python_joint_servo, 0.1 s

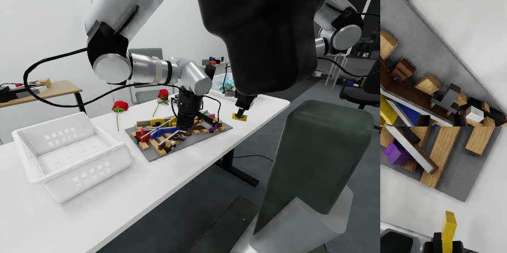R joints 25 -36 24 -131 -15 58 -74, 81 -197 91, 19 21 -96, 27 -95 -15, 16. L joints -55 38 -94 -116 9 79 122, 184 72 85, 31 -8 -95, -58 78 -25, 22. Camera -295 509 447, 62 -62 -48, -70 -71 0
right.servo_j([0.437, -0.636, 0.425, -2.283, -0.255, 1.015, -1.284])
right.gripper.move(0.016)
left.servo_j([-0.957, 0.655, -1.640, -2.023, 0.161, 1.373, 2.133])
left.gripper.move(0.022)

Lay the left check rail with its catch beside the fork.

right.servo_j([0.417, -0.658, 0.401, -2.284, -0.354, 1.010, -1.277])
right.gripper.move(0.000)
left.servo_j([-0.892, 0.708, -1.595, -2.064, 0.099, 1.328, 2.015])
left.gripper.move(0.021)
